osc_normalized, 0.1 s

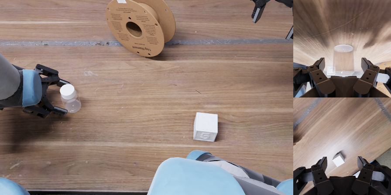R 331 -240 310, 2 2 -100, -64 -77 -2, 62. L 336 221 39, 0 -82 -57, 100 0 0, 74. Camera -122 -1 722, 56 1 -83, 1 -100 0

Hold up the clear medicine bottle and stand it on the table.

[0.000, 0.000, 0.000, 0.000, 0.000, 0.000, -0.46, -0.001, -0.005, -0.007, 0.000, 0.000, 0.000, -0.74]
